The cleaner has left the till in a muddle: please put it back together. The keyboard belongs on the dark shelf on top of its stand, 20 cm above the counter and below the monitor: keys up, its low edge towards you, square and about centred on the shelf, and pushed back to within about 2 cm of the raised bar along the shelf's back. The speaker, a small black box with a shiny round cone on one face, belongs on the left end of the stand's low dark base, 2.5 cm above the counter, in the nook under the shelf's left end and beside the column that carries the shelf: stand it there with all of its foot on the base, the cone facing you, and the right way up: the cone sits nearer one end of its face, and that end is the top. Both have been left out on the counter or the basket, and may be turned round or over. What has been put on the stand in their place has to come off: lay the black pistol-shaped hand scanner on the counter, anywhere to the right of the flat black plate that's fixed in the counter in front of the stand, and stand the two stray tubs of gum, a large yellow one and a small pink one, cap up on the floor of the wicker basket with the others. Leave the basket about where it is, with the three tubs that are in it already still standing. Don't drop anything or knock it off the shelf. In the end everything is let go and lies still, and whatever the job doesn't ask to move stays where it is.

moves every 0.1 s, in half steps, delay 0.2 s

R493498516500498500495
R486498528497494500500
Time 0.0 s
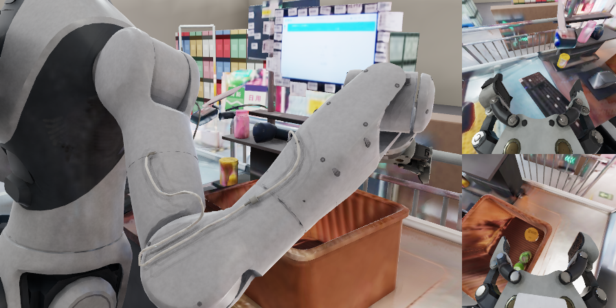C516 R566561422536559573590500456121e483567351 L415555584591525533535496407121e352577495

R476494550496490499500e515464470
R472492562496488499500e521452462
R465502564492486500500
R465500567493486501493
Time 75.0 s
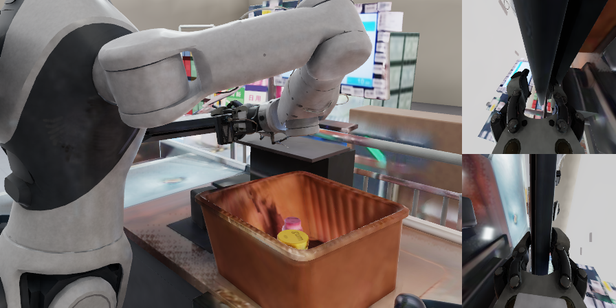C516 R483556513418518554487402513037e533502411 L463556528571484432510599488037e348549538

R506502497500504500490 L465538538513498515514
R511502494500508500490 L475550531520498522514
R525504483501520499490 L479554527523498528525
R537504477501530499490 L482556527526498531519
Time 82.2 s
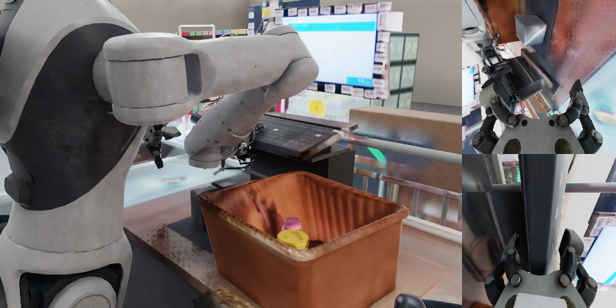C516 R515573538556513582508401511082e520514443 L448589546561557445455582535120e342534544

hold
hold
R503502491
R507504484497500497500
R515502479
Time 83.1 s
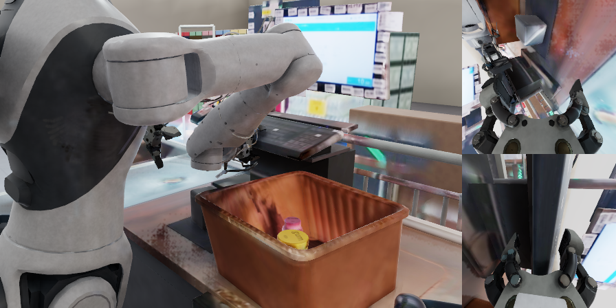C516 R518575534557514581508401512082e521512441 L448589546561557445455582535120e342534544

R510498496
R513498496
R513498498
R511498503
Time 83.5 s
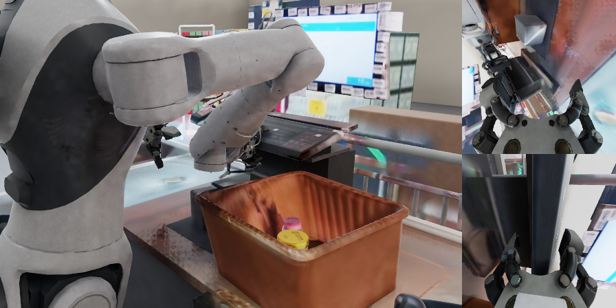C516 R519575533556514581507401513082e522511441 L448589546561557445455582535120e342534544

R511498503
R511498503
R513498501
R511498500
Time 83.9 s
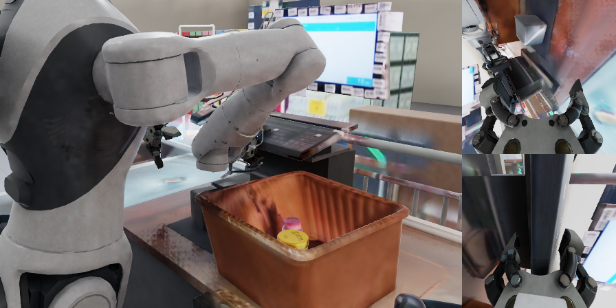C516 R520574533556514582507401512082e522511440 L448589546561557445455582535120e342534544

R510498498
R508500500
R508500500
R507500499
R507500499
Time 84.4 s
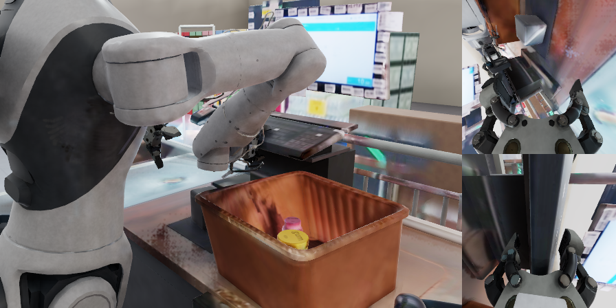C516 R520574534556514582507401512082e522511440 L448589546561557445455582535120e342534544

R507500499
R507500499
R507500499
R507500499
R507500499
R507500499
R507500499
R507500499
R510500498
R513500501
R517500503
R520500503
R521500501
R518502498
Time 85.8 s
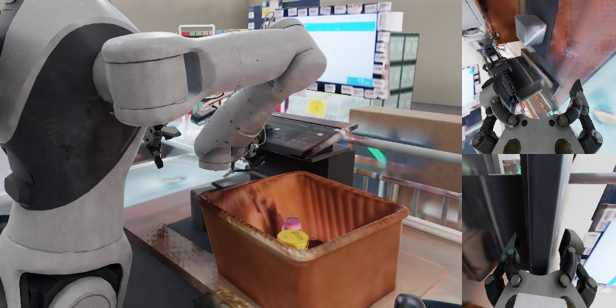C516 R522574535555514582507401512082e522511439 L448589546561557445455582535120e342534544

R518502498
R500500500500500500500
R500500500
hold
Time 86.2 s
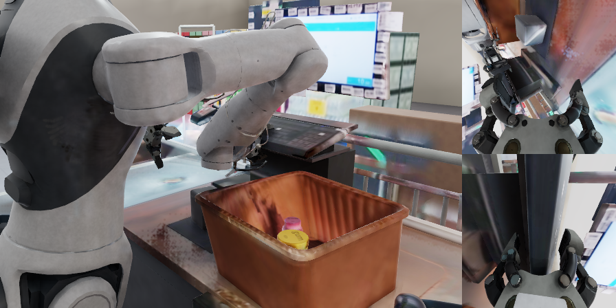C516 R523574535556514582507401512082e523511439 L448589546561557445455582535120e342534544

hold
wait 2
R496500496
R491500492
R477500480500498500500
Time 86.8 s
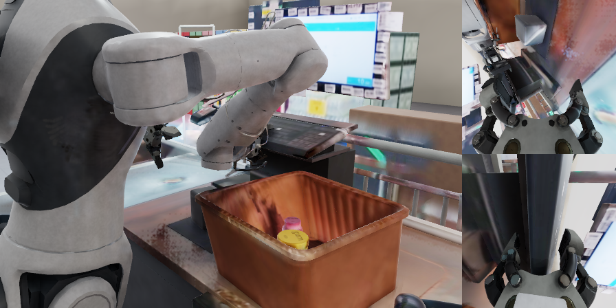C516 R523574535556514582507401512082e523510439 L448589546561557445455582535120e342534544

R467498471500496500500
R459498457499486501500
R456496445496476501500
R468496444496480501500
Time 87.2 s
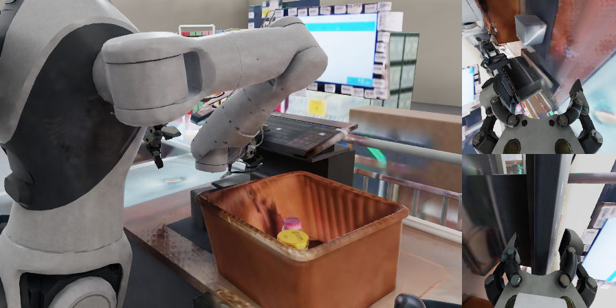C516 R516574529552515584507401513082e524509437 L448589546561557445455582535120e342534544

R495474453493478504500e542472409
R512454459490472507500e548456365
R542446446496480510500 L507496490501498504500
R548452440499484507500 L511494480504496507500
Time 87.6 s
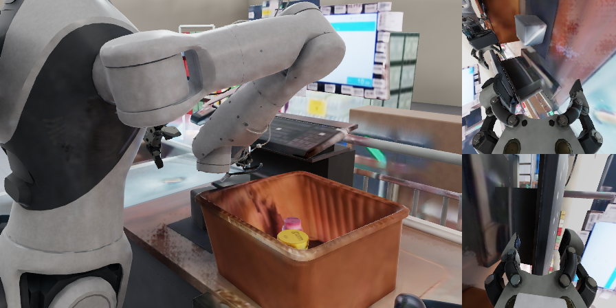C516 R511571520533522592507402521082e529503423 L448589546561557445455582535120e342533544

R546464444497488506500 L514490477504498507500
R540468442501490504500 L518488464507496513500
R536472435504488504500 L529484453509492517500
R536478429503488506500 L531480443509494517500
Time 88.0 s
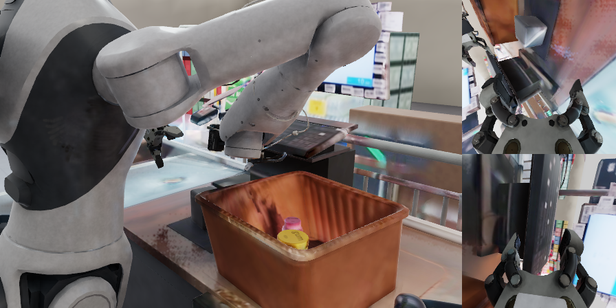C516 R518564509520525595508403523082e532496397 L451588542558564450447577536120e343533544

R529482453 L524484462507498510500
R532474459501498501500 L522486460507498510500
R531468452501494501500e467520394 L528490454510494515500
R545456446504496501500e455536377 L533484440510498515500
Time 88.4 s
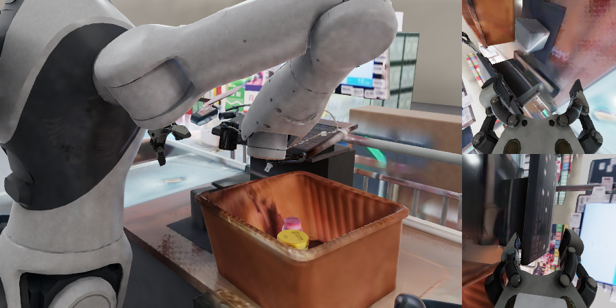C516 R522562498511526596509404525082e529496376 L455586534552573456436567537120e346534545

R531466466 L525486460506500506500
R534460471506502500500 L524496464509504503500
R536458463 L521510462513504510500
R546448461 L526508450513506510500
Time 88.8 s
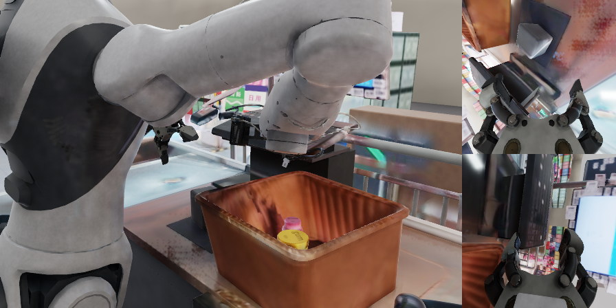C516 R528557489508526596510404525082e522499360 L459585526546581463429559540120e353538548

R539452471 L525524452517512508500e555480529
R531466477 L521542450521520507500
R517480486 L511532466516516504500
R508492494 L511530469518518504500
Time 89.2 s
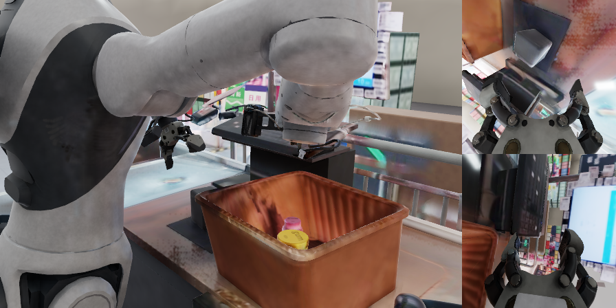C516 R535549483508524597511403523082e516498353 L464590517538588470429548552120e363536552

R501496499 L518538467526522505500
L517530460530526507500
L520516469533522507500
L520498474537520508500e636360502
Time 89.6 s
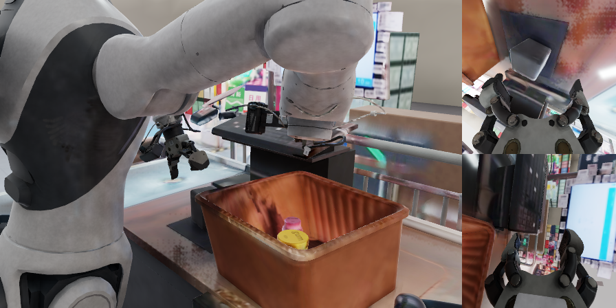C516 R536548482509525597510403524082e515495352 L467597509531593479436537567120e378525556

L520486480535518507500
L514486491527514504500
L511488491520510503500e566432473
L510490490517508503500
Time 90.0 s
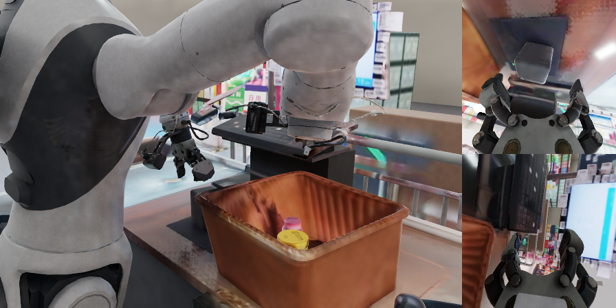C516 R536548482509524597510403523082e515495352 L470596505526597496443518580120e400505555

L511488491517508503500
L510492493514506503500e546452467
L511492494513506501500
L508494497508504500500
